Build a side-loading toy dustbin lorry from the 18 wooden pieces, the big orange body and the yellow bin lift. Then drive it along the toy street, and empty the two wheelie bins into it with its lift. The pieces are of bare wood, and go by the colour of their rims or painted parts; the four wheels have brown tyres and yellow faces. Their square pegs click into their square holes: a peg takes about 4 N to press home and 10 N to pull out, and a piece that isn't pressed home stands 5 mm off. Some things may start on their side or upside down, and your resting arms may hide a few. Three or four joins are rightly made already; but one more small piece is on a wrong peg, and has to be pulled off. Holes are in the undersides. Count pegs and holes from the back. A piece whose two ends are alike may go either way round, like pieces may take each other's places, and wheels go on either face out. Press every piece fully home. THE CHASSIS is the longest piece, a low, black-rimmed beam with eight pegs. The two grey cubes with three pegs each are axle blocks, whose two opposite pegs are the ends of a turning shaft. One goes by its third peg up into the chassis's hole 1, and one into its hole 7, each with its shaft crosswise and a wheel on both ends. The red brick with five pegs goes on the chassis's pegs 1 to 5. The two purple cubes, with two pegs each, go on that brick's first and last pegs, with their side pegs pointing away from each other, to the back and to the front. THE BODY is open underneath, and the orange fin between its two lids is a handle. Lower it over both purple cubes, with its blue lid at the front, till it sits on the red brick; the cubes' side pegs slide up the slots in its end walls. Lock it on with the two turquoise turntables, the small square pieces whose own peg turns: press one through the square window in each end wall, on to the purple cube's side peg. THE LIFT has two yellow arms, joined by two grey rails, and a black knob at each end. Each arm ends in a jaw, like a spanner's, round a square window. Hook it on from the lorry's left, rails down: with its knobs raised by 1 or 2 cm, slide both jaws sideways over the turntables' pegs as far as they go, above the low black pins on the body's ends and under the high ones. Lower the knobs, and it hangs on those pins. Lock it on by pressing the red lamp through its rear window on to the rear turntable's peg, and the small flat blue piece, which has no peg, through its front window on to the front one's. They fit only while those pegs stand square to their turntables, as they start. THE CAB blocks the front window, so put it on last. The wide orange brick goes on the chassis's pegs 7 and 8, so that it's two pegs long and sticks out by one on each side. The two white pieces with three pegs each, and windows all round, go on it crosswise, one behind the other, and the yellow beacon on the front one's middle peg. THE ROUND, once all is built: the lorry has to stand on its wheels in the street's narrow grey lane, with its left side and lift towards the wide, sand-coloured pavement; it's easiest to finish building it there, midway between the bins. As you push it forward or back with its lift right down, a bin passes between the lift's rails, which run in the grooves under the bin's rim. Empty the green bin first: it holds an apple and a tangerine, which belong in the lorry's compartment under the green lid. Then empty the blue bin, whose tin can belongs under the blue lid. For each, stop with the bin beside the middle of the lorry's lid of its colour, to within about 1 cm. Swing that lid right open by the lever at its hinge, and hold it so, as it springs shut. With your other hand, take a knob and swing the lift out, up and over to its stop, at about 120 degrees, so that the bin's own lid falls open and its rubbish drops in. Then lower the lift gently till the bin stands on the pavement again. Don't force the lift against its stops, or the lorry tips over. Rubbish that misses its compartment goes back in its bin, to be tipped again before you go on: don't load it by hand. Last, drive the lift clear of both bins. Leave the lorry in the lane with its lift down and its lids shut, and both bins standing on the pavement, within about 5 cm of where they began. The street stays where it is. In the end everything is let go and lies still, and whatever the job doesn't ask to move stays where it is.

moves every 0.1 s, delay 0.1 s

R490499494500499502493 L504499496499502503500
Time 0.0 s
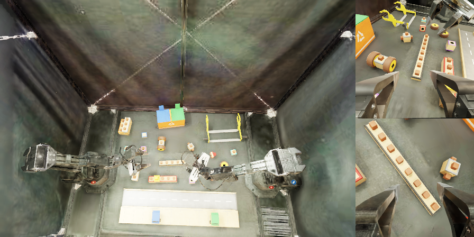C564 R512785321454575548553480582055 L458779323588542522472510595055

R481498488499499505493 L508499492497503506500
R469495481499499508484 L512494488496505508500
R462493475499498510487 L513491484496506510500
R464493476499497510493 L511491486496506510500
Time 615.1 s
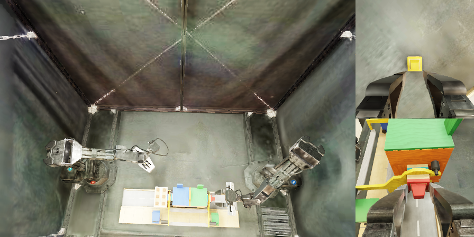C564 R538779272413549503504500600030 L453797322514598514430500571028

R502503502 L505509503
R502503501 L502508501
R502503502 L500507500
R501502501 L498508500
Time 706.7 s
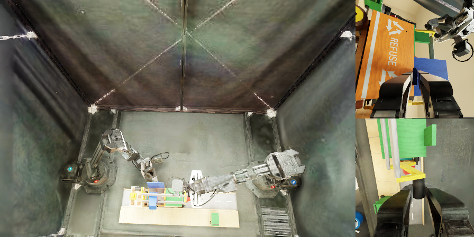C564 R510754274475597501503500600015 L471769288564467430499590456006

R492492472498501503490 L499496500
R492497474499501503490 L499496500
R492500470499502503490 L499496500
R492499477499502503490 L499496500
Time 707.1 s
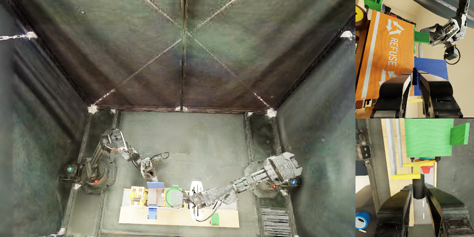C564 R510755263475597501503500600015 L471769288564467430499590456006

R492503476498502503490 L499495500
R491507474498502504490 L499495500
R492504479498502504490 L499496500
R492510480498502503490 L499496500
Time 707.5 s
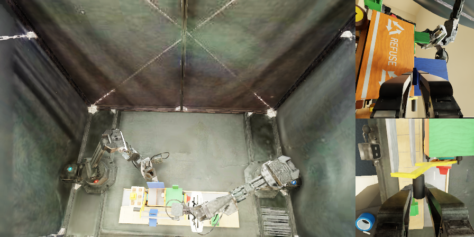C564 R510760254475597501503499600015 L471769288564467431499590456006

R493517479498502503490 L499495500
R494512483498501503490 L499496500
R494517485499501502490 L499496500
R494524484498502503490 L499496500
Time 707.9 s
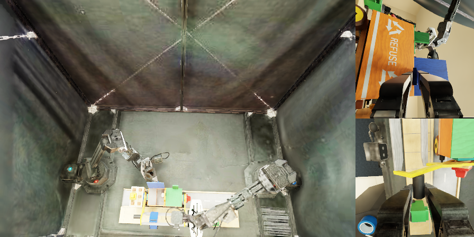C564 R510766248475597501503500600015 L471769288564467431499590456006

R495518488498502503490 L499497500
R495516492498502502490 L499496500
R494518494 L499496501
R494513496499502502490 L499496501
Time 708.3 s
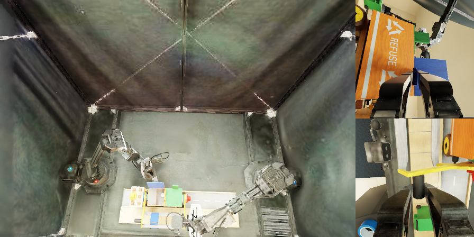C564 R510775244474597501503500600015 L471769288564467431499590456006

R494510498499502502490 L499496500
R494510498498501503490 L499496500
R494512501498502502490 L499496500
R494511501498502502490 L499496501
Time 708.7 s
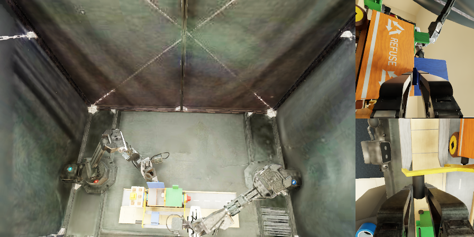C564 R510781243474597501503500600015 L471769288564467431499590456006

R494507501498502502490 L499496501
R493502500498501503490 L499497500
R494501501498502502490 L499497500
R494502504499502502490 L499497500
